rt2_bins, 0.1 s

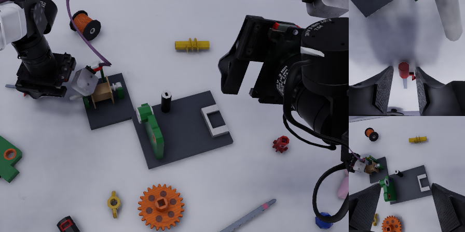R 307 -125 298, 88 21 -43, 10 -96 -25, 79. L 436 272 18, 0 -5 -100, -99 17 -1, 34. Camera 3 12 706, 47 -5 -88, -1 -100 5

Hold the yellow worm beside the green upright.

0 136 132 124 121 132 136 101 125 121 134 129 124 131 156
